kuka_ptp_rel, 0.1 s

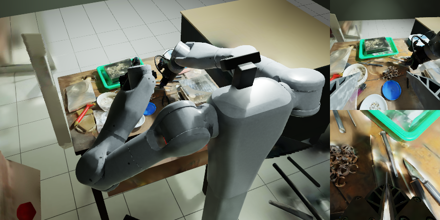R joints -14 -88 -11 -29 71 42 25, 624 12 12, 31 32 -89, 72 -70 0, 1. L joints 74 -35 -77 -136 -105 48 62, 455 184 236, 81 -15 -57, -17 -99 3, 78. Camera -481 446 984, 67 -27 -69, -38 -92 0

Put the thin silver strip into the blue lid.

R: PTP_REL {A1 0.64, A2 1.05, A3 0.52, A4 -2.24, A5 0.42, A6 1.09, A7 -1.17}
R: GRIP(0.0)
